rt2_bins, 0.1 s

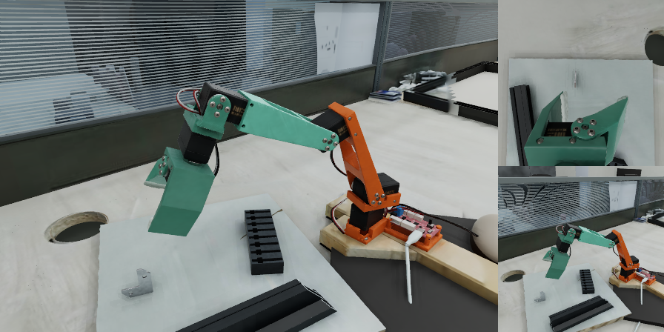R 208 125 103, 35 19 -92, 56 -83 4, 54. Camera 53 400 298, 21 -88 -42, -97 -23 -1

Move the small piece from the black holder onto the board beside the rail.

1 128 128 128 128 128 128 84
